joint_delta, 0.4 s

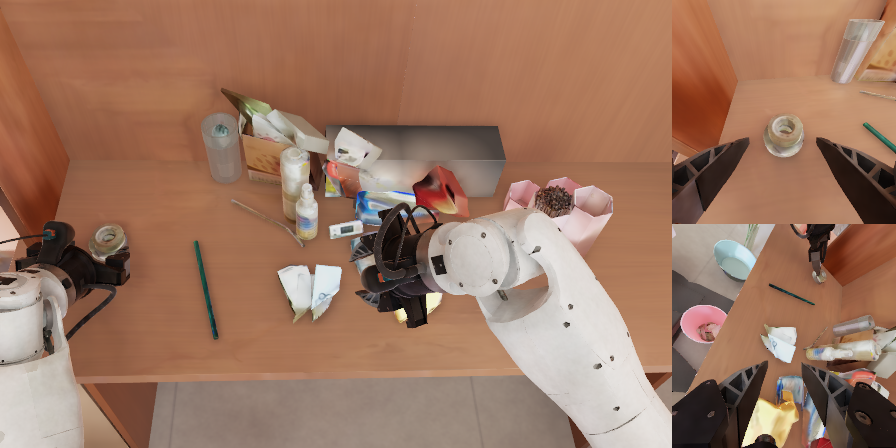R joints -62 -51 64 -113 -25 15 77, 445 -83 125, 35 51 -79, 82 25 52, 40. L joints 79 -86 -111 -95 25 45 -42, 543 313 35, 80 -11 -59, -14 -99 0, 80. Camera 3 -6 849, 59 -5 -81, -3 -100 4

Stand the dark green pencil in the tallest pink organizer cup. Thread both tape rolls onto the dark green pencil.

R631468361550477414534499 L494486490500524494485500
